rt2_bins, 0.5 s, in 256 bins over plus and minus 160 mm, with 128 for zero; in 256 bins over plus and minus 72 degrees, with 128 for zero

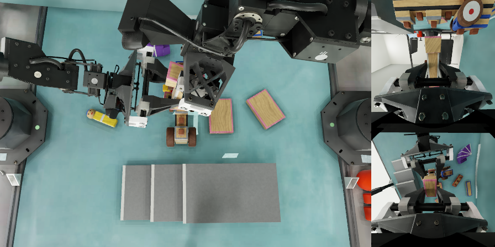R 31 -11 262, 0 21 -98, 98 -21 -5, 29. L 33 12 202, -6 -97 -22, 100 -5 -1, 31. Camera -131 8 668, 21 -1 -98, 0 -100 1

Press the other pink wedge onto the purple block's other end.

0 129 127 132 129 126 134 255 128 128 128 128 128 128 255
